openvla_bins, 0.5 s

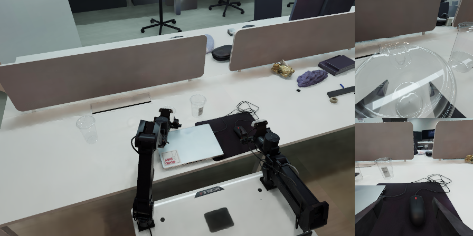R 362 50 1274, -30 -59 75, 95 -18 24, 88. L -53 -3 1433, 14 -51 85, 99 10 -10, 69. Camera 1072, 0 -71 -71

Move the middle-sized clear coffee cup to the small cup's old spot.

128 128 128 128 128 128 255 128 129 126 127 128 128 254
